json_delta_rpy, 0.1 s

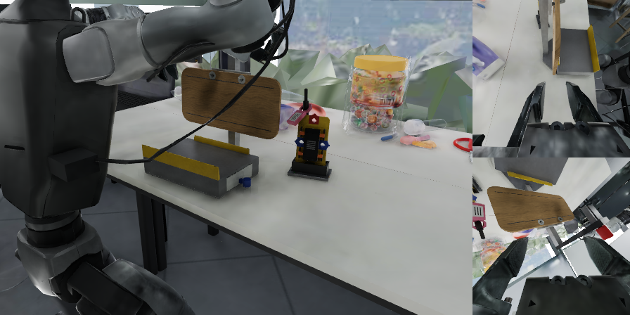R 286 -134 276, 38 67 -63, -52 73 46, 85. L 334 127 181, 1 -68 -73, -100 -8 5, 31. Camera -289 -607 359, 71 59 -38, 64 -77 0

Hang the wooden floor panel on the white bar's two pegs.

{"done": true}
